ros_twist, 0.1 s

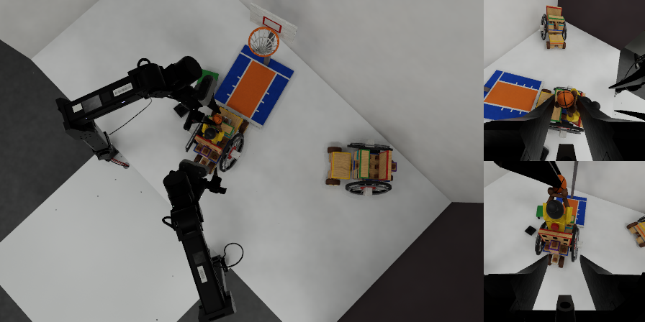R 228 -39 232, 62 29 -73, 44 -90 2, 58. L 353 43 278, 19 -72 -67, -87 -44 22, 38. Camera 244 -179 1233, 8 7 -99, 71 -70 0

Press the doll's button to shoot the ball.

right_twist: {linear: {x: 0.056, y: 0.123, z: -0.061}, angular: {x: 0.33, y: -0.62, z: -0.46}}
right_gripper: {position: 0.018}
left_twist: {linear: {x: 0.009, y: 0.093, z: 0.090}, angular: {x: -0.01, y: 0.01, z: 0.13}}
left_gripper: {position: 0.039}
